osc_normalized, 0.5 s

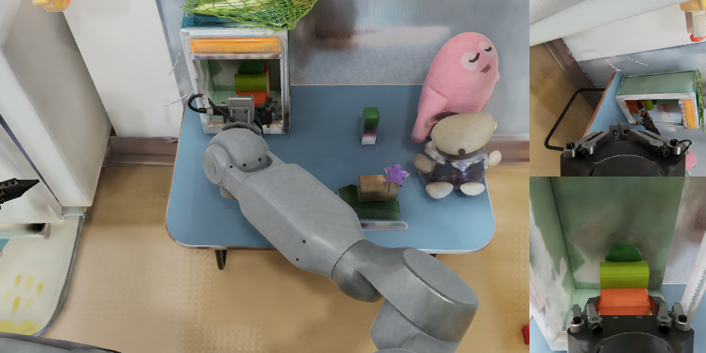R 723 27 66, 85 15 -50, 18 -98 0, 64. L 387 299 193, 75 -43 -49, 38 -32 87, 0. Camera 36 -192 870, 53 16 -84, 21 -98 -6

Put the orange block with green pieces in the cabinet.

[-0.002, 0.002, 0.000, 0.000, 0.000, 0.000, -0.64, 0.206, -0.171, -0.054, 0.011, 0.050, 0.092, 1.00]
